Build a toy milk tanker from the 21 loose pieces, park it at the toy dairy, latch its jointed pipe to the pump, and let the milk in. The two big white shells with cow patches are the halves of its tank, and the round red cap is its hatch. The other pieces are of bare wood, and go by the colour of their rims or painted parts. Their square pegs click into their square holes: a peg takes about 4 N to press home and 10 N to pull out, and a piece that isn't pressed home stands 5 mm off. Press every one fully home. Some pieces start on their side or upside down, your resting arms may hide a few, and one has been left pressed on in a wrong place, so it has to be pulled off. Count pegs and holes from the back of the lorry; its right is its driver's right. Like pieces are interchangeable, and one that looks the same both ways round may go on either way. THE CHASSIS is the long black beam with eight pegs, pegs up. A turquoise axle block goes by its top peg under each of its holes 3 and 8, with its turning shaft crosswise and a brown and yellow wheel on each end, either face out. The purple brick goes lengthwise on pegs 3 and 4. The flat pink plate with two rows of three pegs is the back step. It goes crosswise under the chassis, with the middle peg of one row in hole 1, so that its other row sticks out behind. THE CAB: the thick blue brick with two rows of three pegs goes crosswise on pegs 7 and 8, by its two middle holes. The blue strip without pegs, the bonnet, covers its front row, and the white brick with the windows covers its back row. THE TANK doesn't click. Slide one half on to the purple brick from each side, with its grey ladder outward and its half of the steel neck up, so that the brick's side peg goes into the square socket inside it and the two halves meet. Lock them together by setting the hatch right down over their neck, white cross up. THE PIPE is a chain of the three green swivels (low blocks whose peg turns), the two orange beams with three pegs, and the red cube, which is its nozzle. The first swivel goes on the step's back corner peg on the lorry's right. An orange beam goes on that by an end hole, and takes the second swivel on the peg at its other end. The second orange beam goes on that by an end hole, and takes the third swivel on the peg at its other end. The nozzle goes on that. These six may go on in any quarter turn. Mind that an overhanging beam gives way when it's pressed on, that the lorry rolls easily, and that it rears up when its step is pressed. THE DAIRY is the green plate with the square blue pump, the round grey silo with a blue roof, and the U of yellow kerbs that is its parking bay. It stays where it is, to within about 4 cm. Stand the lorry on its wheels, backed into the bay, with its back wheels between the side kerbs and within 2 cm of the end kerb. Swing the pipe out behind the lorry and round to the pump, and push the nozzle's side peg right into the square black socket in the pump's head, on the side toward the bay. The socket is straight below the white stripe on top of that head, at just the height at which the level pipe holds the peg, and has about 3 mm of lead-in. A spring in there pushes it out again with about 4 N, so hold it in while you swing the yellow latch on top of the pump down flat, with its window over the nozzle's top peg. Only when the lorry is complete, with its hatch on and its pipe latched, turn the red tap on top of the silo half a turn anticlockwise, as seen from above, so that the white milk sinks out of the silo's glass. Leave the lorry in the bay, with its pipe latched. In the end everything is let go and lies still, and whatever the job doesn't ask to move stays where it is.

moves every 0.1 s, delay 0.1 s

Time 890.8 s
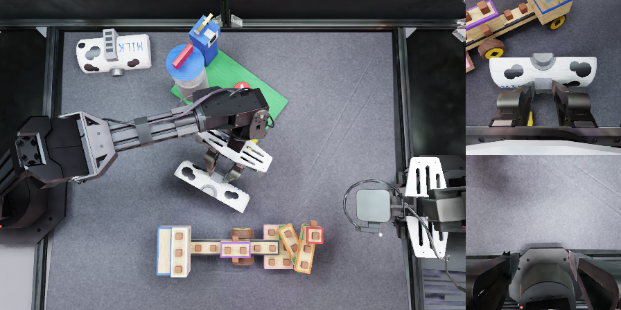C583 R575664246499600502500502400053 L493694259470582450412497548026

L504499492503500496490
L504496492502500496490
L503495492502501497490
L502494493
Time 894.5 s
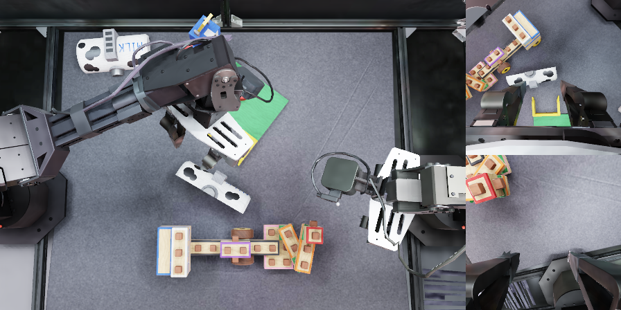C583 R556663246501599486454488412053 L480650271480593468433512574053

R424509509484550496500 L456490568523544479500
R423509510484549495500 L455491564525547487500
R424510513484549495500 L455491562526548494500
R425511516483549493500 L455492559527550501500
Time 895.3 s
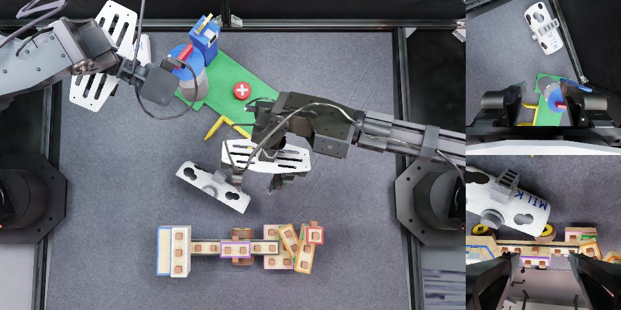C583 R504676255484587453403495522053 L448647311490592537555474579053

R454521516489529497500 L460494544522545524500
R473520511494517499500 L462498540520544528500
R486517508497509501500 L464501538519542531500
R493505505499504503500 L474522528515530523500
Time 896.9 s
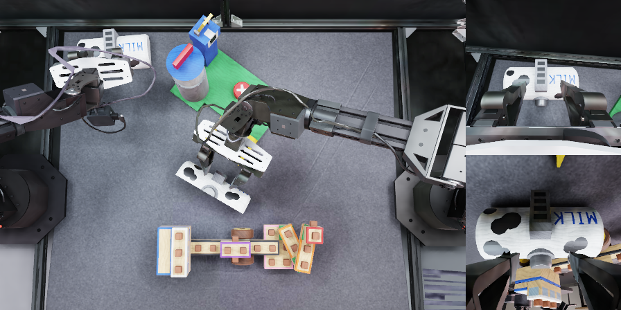C583 R493688259476583450412503547053 L430688331493570571599500510053

R499491502 L498505499
R500492501 L498504500
R500492502 L498504499
R500493501 L498505499
R500491502 L498505499
R500492501 L497505500
R500492502 L498504500
R500492502 L498504500
R500492502 L498504500
R500493500 L498503500
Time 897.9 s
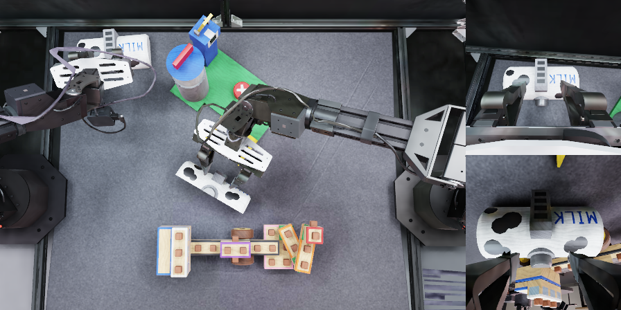C583 R493687259475583450412502548053 L429689331493570571599500510053

R500495500 L499503499
R499496500 L499504499
R501497500 L498503500
R500497500 L499503500
R500497500 L499504499
R499497501 L497504500
R500497500 L500503500
R499497500 L499504500
R500497500 L499503499
R500497500 L499503499
R499497500 L499502500
R500497500 L499503500
R500497500 L500502500
R500497500 L499503500
R499497501 L499503499
R500497499 L499503499
R500497500 L500502500
L499503500
R500497500 L499502500
R499503501 L499508501
R499509503 L498515502
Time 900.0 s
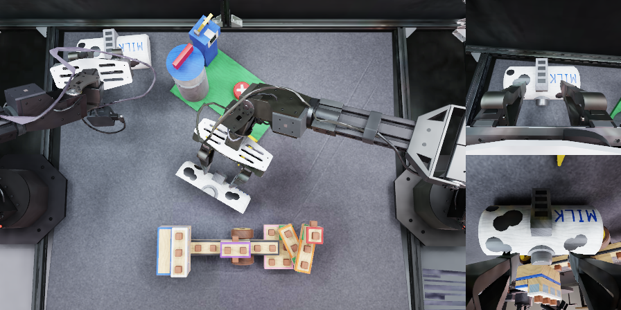C583 R493686259475583450412502548053 L429689331493570571599500510053

R500516502 L497520502
R500519501 L497521502
R501518500 L497515501
R501516500 L498513500
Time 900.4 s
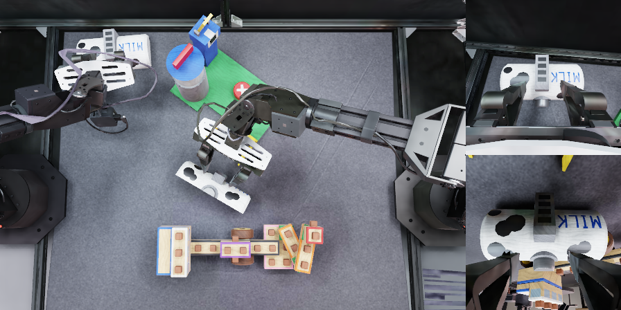C583 R492689260473583451412500548053 L429695332493570571599500511053

R501515500 L499513500
R501516499 L499514499
R502514499 L498511500
R501510499 L498510500
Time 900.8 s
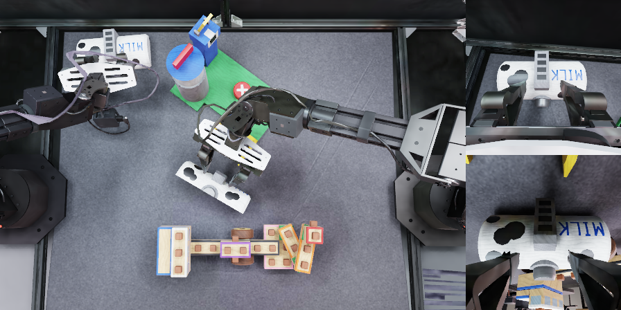C583 R492692260473583451412500548053 L429698332493570571599500511053

R501508499 L498511499
R501508498 L498511499
R502508498 L498511499
R502508499 L499508499
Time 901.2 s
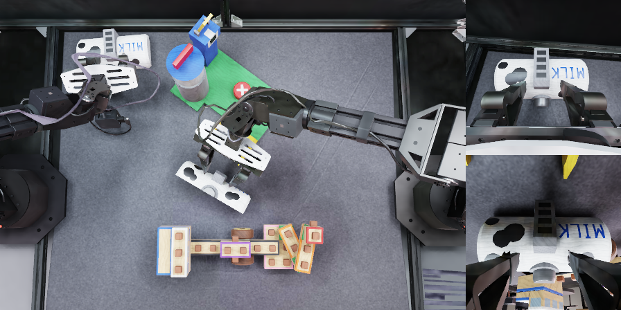C583 R492692260473583451412500548053 L429701332493570571599500510053

R501507500 L498506499
R501507499 L498504499
R501507499 L497503499
R501507499 L498503499
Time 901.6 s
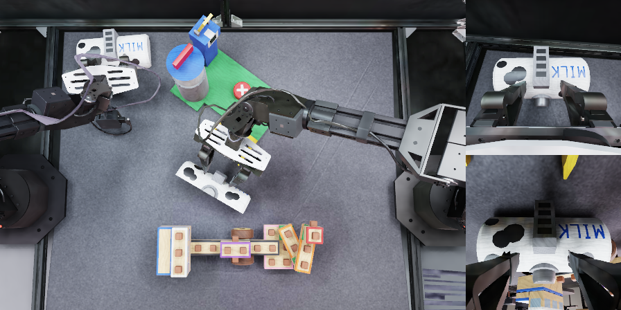C583 R492692260474583450412500548053 L429701332493570571599500510053

R501507499 L498503499
R501507500 L498504498
R501505500 L499503499
R501507499 L498502499
R501505499 L498503499
R501504499 L498503499
R501505499 L498502499
R500504498 L498503499
R501504499 L498502499
R501503499 L498504498
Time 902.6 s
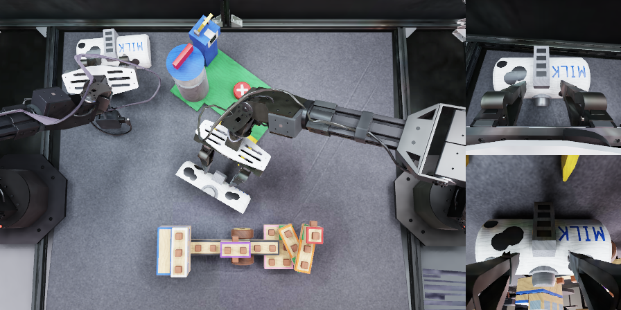C583 R492693260474583450412501548053 L429701332493570571599500510053

L497504499
R500503499 L499503499
R501503498 L498502499
R500502499 L498503499
R502502499 L498504498
L498503499
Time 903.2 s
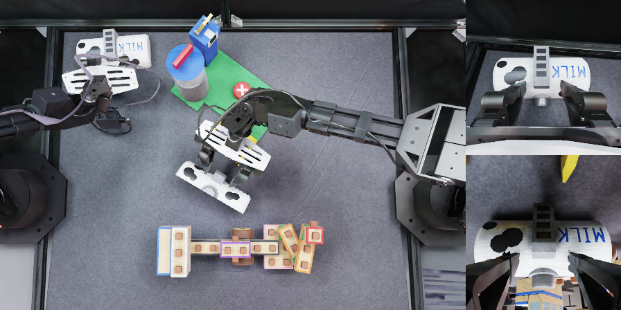C583 R493694260474583450412502548053 L429701332493570571599500510053

L498503498
L498503498
L499503499
L498502499
L499503498
L499503498
L498503499
L499502499
L499503498
L498503498
L499503499
L499502499
L499503499
L498503498
L499503499
R500501500 L498503499
R500502499 L498503499
R500502500 L499502499
L498503499
L499503499
L499502499
L498503499
L498503498
L499502499
R499501498 L499503499
L499503499
L499503498
L499502499
L498502499
L498503499
L498503499
L499502499
L498503499
L498502499
R499498499 L498502499
L497503499
L498502499
L498503499
R500499501500500500460 L498502499499500500460
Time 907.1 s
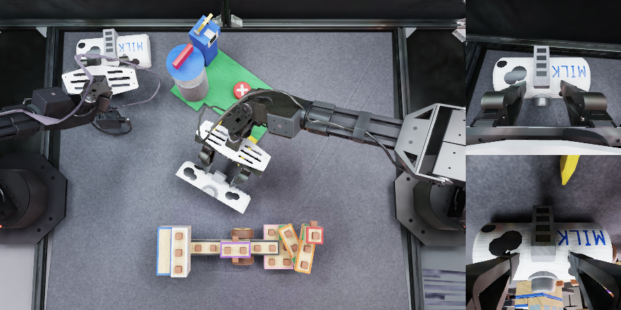C583 R493695260474583450412502548053 L429701332493570571599500510053

R500500501500500500460 L499502499499500500460
R500499500500500500460 L498502499500500500460
R499499500500500501474 L499502499500500500475
R499499500500500501474 L499502498500500500475
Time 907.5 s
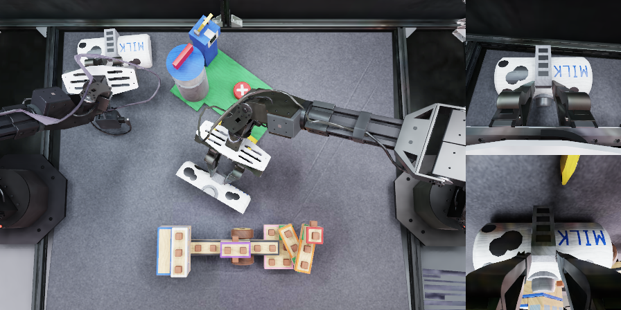C583 R493695260474583450412502548026 L429701332493570571599500510026

R500500499500500500474 L498502499499500500475
hold
hold
L499501499
L499502499
hold
L499501499
hold
L498502499
L499501499
L499502499
L498502498
hold
L499501499
R500499502 L498502499
L499502499
L499502499
hold
hold
L499501499
L499501499
L499502499
hold
L499502499
hold
L499502499
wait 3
L499502499
L499502499
hold
hold
L499502499
L500501499
hold
hold
L499502500
L500501499
L499502499
hold
R500488501 L499489499
R499475500 L498475499
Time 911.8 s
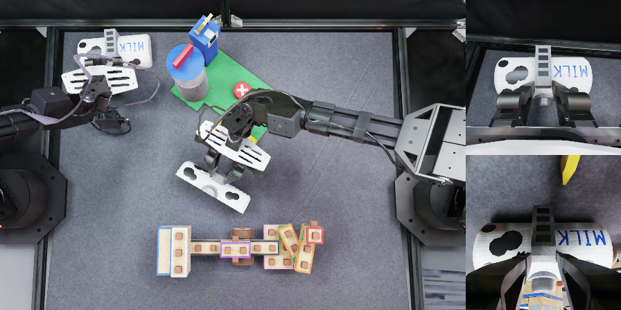C583 R493695260475583450412502548026 L429701331493571570600500510026

R499458499 L499457500
R495445501 L500442503503499499490
R495439501 L503435504503498498490
R495439501 L503434503503498498490
